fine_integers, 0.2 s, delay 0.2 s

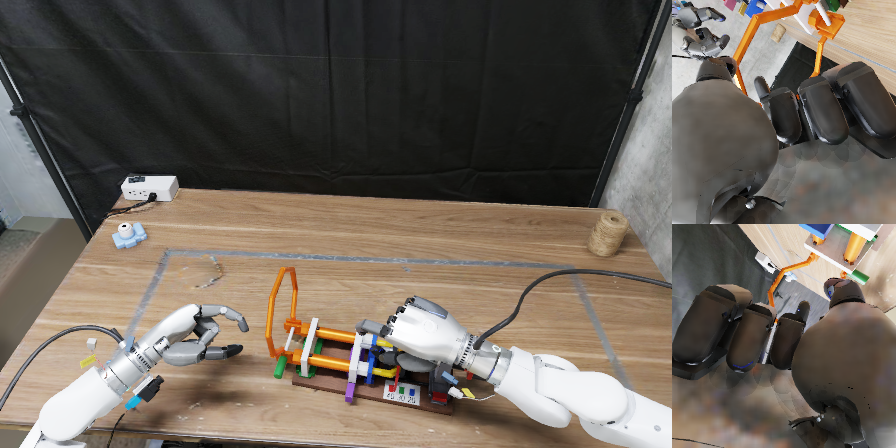R 396 2 165, 54 46 -70, -44 -56 -70, 25, tips -71 -146 229, -68 -178 230, -31 -138 134, -12 -143 127, 7 -146 125. L 387 223 170, -8 -96 -28, 99 -11 9, 25, tips -52 153 219, -51 187 220, -18 147 127, 0 152 117, 17 159 112. Camera -65 50 836, 75 2 -66, 4 -100 1
39647,153,16538,-22467,8553,-4765,2479,-7093,-14551,22929,-6843,-17778,22968,-3069,-13771,13446,-1217,-14251,12697,687,-14564,12489,38678,22260,17049,15304,12843,-10592,2539,-5156,15291,21928,-5114,18709,21974,-1786,14681,12656,-23,15243,11713,1723,15898,11186

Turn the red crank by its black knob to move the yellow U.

41012,-10030,16365,-21531,11205,-2123,2764,-7045,-14636,22906,-6840,-17769,22966,-3068,-13770,13448,-1217,-14251,12697,687,-14564,12489,38677,22257,17029,15306,12838,-10589,2860,-5117,15372,21903,-5109,18694,21970,-1786,14681,12656,-27,15251,11702,1723,15899,11186
